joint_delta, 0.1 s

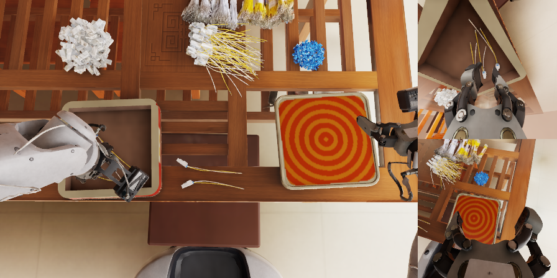R joints -87 -73 113 -118 -57 -24 66, 455 -343 176, 78 22 -58, 27 -96 1, 121. L joints -20 -42 47 -108 63 -45 -23, 338 263 64, 0 0 -100, -82 57 1, 20. Camera 234 16 878, 21 0 -98, 2 -100 0

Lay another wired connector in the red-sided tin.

L514371459526353536415512
